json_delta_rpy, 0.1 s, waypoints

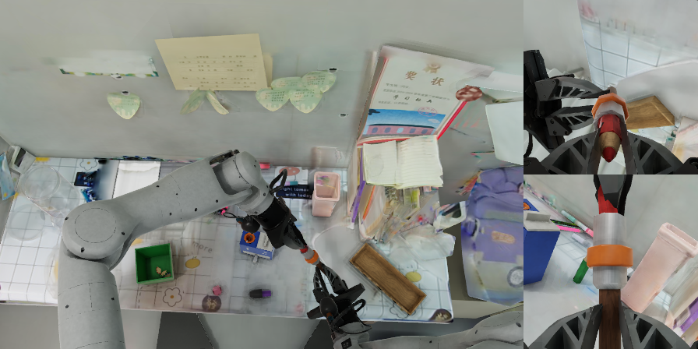R 324 -155 106, 91 32 -26, 41 -78 47, 15. L 358 -106 159, -39 -62 -69, 89 -4 -46, 15. Camera 66 -32 1227, 41 2 -91, 4 -100 -1

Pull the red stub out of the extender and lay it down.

{"right": {"position": {"x": -0.2, "y": -0.3, "z": -0.4}, "rotation": {"roll": -0.1, "pitch": 0.1, "yaw": 0.0}, "grip": 0.00}, "left": {"position": {"x": 8.8, "y": 13.7, "z": 14.3}, "rotation": {"roll": 0.0, "pitch": -0.1, "yaw": 0.1}, "grip": 0.00}}
